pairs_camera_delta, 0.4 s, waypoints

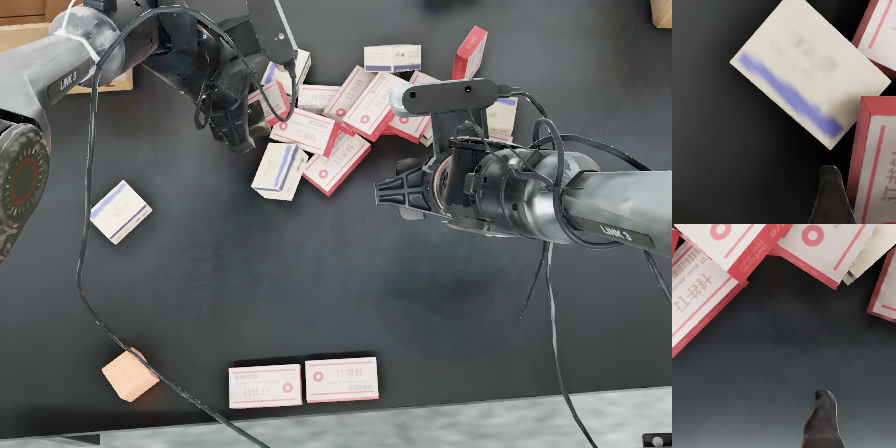R 108 -38 840, 0 -5 100, 100 -8 -1, 52. L -89 -120 907, 31 21 93, 34 88 -31, 45. Camera 853, -4 -31 -95

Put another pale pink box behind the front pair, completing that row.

R: position x=-18 y=-34 z=-14 rotation rx=+0.9 ry=-5.2 rz=-16.9 grip=+34 | L: position x=+0 y=+2 z=+1 rotation rx=-0.2 ry=+0.1 rz=+0.0 grip=-20
